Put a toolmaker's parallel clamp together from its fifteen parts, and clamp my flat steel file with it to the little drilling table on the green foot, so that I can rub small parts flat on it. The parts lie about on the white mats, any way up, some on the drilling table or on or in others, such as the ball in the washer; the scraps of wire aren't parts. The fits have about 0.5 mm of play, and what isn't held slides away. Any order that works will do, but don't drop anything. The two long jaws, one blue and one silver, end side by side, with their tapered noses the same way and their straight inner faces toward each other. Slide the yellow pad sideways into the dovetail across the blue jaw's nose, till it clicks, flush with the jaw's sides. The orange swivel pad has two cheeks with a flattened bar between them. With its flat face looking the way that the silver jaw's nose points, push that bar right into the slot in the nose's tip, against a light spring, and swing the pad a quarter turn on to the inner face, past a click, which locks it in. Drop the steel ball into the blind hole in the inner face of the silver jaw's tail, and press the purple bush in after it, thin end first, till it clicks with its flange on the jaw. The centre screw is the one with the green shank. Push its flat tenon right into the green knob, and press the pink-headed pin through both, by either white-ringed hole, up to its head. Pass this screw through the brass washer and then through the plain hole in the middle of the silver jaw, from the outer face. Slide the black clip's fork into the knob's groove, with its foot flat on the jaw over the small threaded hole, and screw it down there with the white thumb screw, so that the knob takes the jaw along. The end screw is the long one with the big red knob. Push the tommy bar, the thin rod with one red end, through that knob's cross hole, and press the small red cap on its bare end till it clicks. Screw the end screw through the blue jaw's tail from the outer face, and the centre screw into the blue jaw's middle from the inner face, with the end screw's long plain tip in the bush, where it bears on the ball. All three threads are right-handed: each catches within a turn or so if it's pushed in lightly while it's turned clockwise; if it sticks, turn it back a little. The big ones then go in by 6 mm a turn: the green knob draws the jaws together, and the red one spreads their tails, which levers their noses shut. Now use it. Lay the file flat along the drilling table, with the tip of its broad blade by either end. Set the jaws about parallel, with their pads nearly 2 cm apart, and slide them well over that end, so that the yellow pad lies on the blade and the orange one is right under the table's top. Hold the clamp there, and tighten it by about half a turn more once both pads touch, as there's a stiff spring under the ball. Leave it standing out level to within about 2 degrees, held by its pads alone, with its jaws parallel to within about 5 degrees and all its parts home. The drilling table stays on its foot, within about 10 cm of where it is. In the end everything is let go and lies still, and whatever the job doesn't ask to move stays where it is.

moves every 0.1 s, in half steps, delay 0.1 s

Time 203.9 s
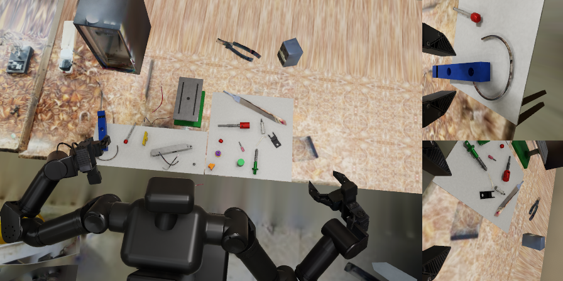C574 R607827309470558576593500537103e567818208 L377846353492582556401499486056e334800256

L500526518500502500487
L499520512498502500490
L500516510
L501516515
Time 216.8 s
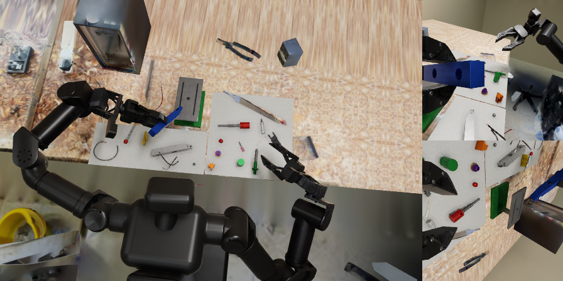C574 R554818333442544568554458573052e566825214 L455803355587547483450584477032e346772312

R468496513505492497500 L524502495492500492490
R469494511505492497500 L522504495491500494490
R469494511505490495500 L521500497491498494490
R471494512507490495500 L521502497492498492490
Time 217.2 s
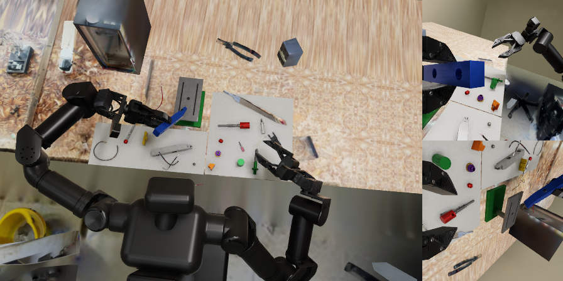C574 R548817335439543566548454574052e568825216 L459803355589542481455585472032e348773313

R473496510505492497500 L522502495492500492490
R473496510505492497500 L520504494491500494490
R469496511505490495500 L521502497491498494490
R468496513505490495500 L523504497491498494490
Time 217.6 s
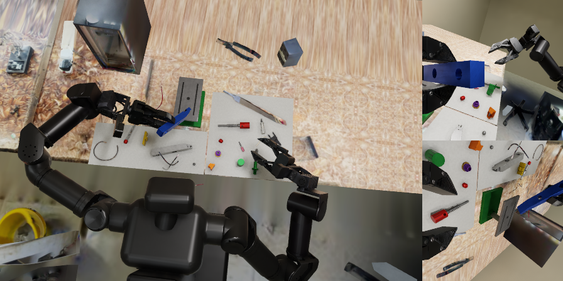C574 R543816337436542565543450575052e570825218 L463803355591536481459585468032e349774315

R468494513505492495500 L524504493492498492490
R469494511505492495500 L522504495492498492490
R469496511505490495500 L522504495491498494490
R469496511505490497500 L524502495491498494490
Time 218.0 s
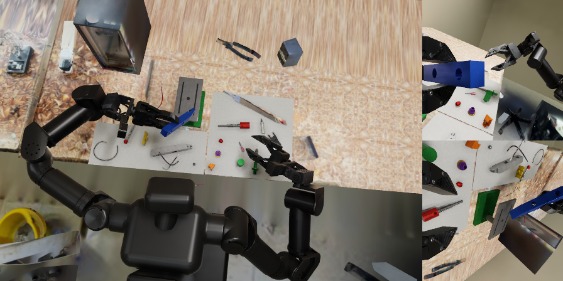C574 R537815340434542562537446576052e572824221 L467803354593530481465586462032e350775316

R473496510505492497500 L520502492493500494490
R475496511505492497500 L520504494493500494490
R473496512505492497500 L522504495491498494490
R473496512505492495500 L524504495491496494490
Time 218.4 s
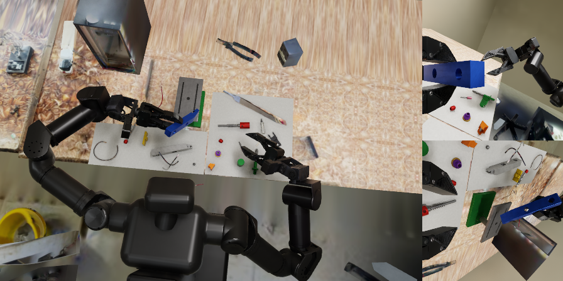C574 R532815342431541560531442576052e575823225 L471804354595525481469585458032e351776318

R471496512505490495500 L522504493492498492490
R471496512505490495500 L522506493492498492490
R473496512505492497500 L522506495491498494490
R471496512505492497500 L522506495491498494490
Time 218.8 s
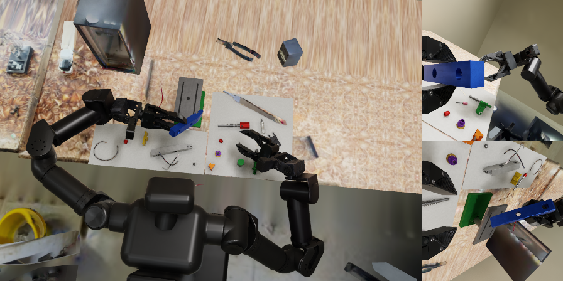C574 R527814344429541557525439575052e578821228 L475804354596520482474584453032e352778319

R475496511505492497500 L520504494491498494490
R475496511505492495500 L520506492493498494490
R473496510505492495500 L522504493491498494490
R471496510505490495500 L524506493491498494490
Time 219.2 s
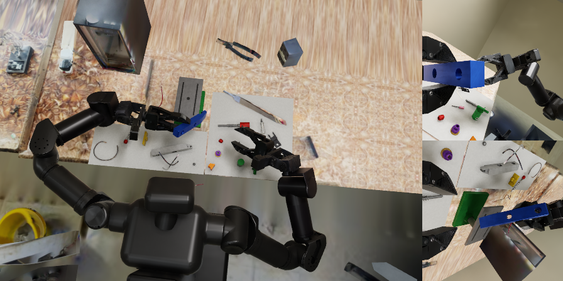C574 R521813346427541555519436574052e580819232 L479805353598515483479583448032e353779320

R473496512505492497500 L524506495491498494490
R472496514505492497500 L522506493491498494490
R471496512505490495500 L522504493491496494490
R473496510505492495500 L522504493493498494490
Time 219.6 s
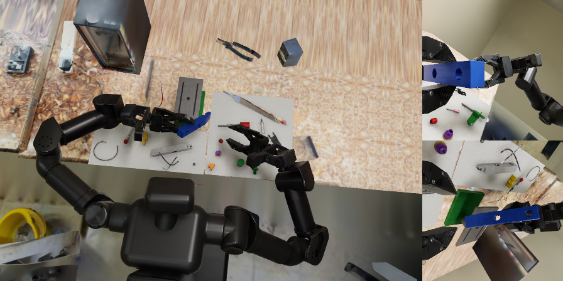C574 R516812349425541552513433573052e583817237 L483806353598510485484580443032e355781322

R477496509505494497500 L520504492493498494490
R487498505502496498500 L513504495495500495490
R486502507502496498500 L512504494497500497490
R484502509 L515504495495498495490
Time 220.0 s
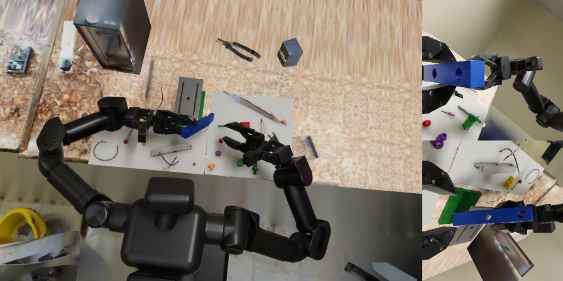C574 R512812350424541550509430571052e585814241 L486807353599506486487579440032e356783323

R484504509501496496500 L515504495495498495490
R484502507 L516508493495498497490
R486500507502498498500 L513504495495498497490
R487502505 L512502492
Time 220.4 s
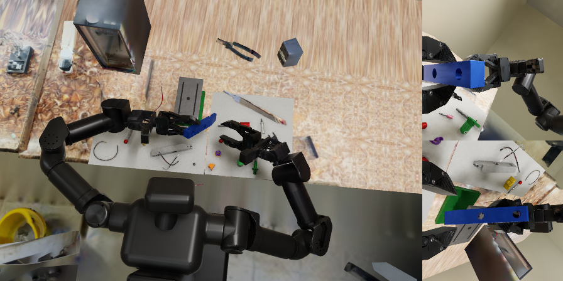C574 R509812352424542549507430571052e587812244 L489808353599503489490577437032e357784324

R487502503502496498500 L512502494497498497490
R489502504 L511502496497498497490
R490500506 L510502494497500497490
R491502504 L509502496497500497490
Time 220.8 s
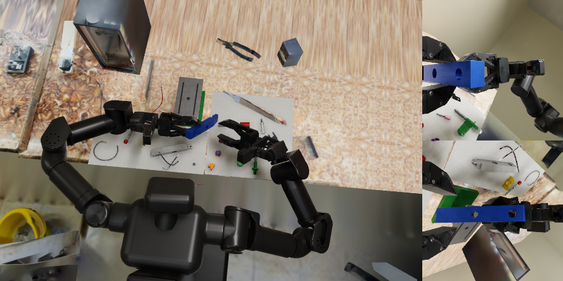C574 R507812353423541548506429570052e588810246 L490809352599501490492576435032e358785325

R491502504500498498500 L509502498
R491502504 L509502498497498497490
R493500505 L509500498
R493500505502498500500 L508502494497500497490
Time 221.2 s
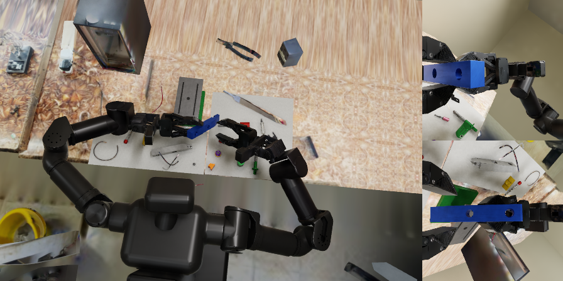C574 R505813354423542548505429570052e588809247 L492810352600500491494575434032e359786325

R491500504 L509502496
R491502504 L509502496497500497490
R491502502500498498500 L509500496
R491502502 L507500495497498497490
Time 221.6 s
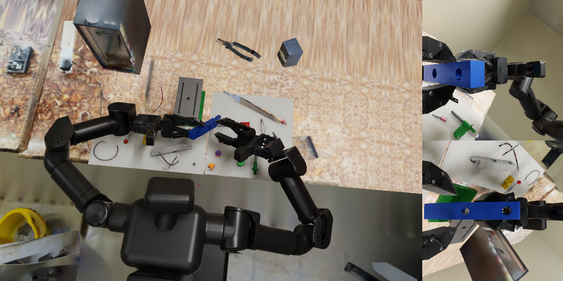C574 R504813355422541548504428569052e588809249 L493810352600498491495574433032e360787326

R493500505 L507500497
R497500503 L505500495
L503500497
hold
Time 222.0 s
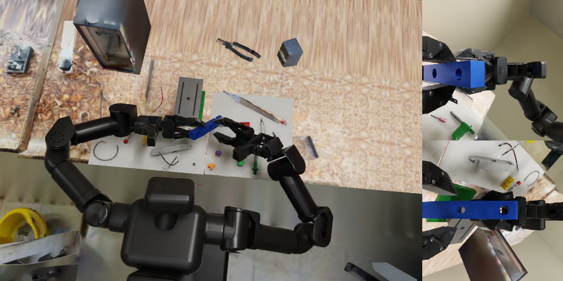C574 R503813355422542547503428569052e589808250 L494811352600497492497573432032e360787326

hold
L502498498
L502498498
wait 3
R496504501
R493510503
R493510505
R495506503
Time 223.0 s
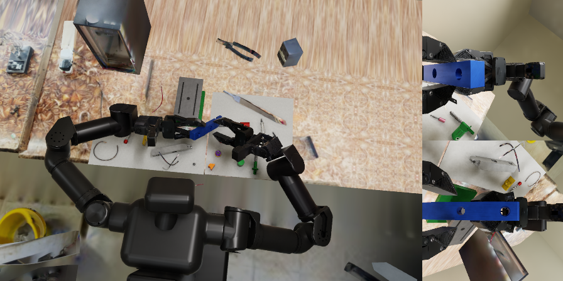C574 R502814356423542547503428569052e589809250 L494811352600497492497573432032e360787326

R495502503
R493502505
R491502504
R491502504
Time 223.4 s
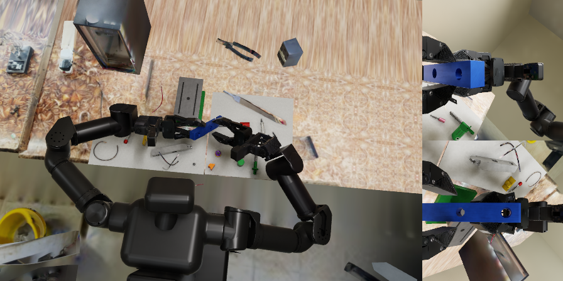C574 R501815356423542547503428569052e588809251 L494810352600497492497573432032e360787326

R491500504
R491500504
R491500504
R491502504
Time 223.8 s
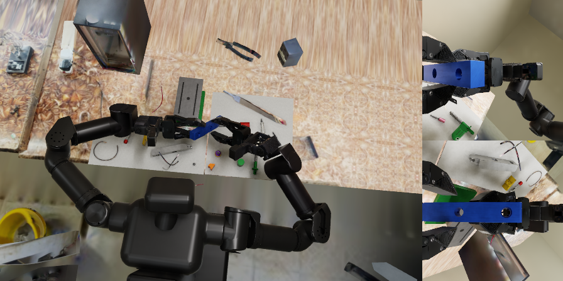C574 R500816357423542547503428569052e588810253 L494810352600497492497573432032e360787326

R493500505
R493500505
R493502505
R491502504
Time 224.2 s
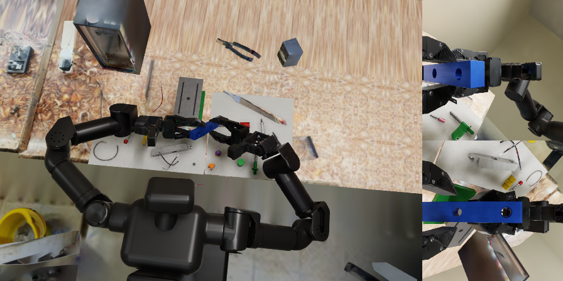C574 R498817358423542547503428569052e588810254 L494810352600497492497573432032e360787326

R493500505
R495498503
hold
hold
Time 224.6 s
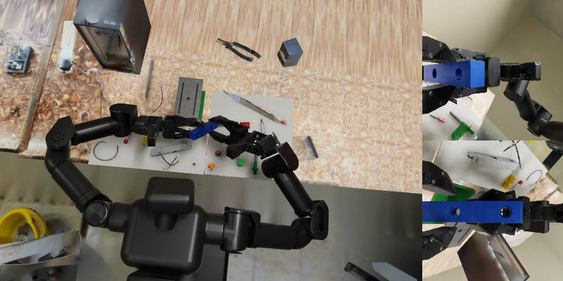C574 R497817358422542547503428569052e587811255 L494810351600497492497573432032e360787326

hold
R500500500502502502460
R500500500500500502460
R498500498500500500460
